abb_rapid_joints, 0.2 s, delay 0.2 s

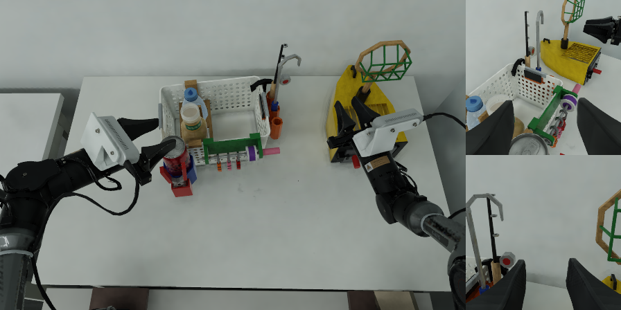R joints 6 94 -34 -14 -58 10, 426 -201 230, 95 31 3, 31 -95 -4, 31. L joints 11 70 -50 -81 62 97, 315 164 304, 59 -75 -29, -78 -62 0, 49. Camera 3 14 854, 44 3 -90, 2 -100 -3
T_ROB_R: MoveAbsJ [6.4,93.9,-34.0,-13.5,-58.4,9.9], vmax, fine, tool0;
T_ROB_R: g_MoveTo 31.0;
T_ROB_L: MoveAbsJ [10.7,70.3,-49.7,-80.6,61.8,96.8], vmax, fine, tool0;
T_ROB_L: g_MoveTo 48.9;

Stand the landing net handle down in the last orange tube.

T_ROB_R: MoveAbsJ [-8.0,94.7,-34.4,-32.2,-56.1,17.3], vmax, fine, tool0;
T_ROB_R: g_MoveTo 32.1;
T_ROB_L: g_MoveTo 48.6;
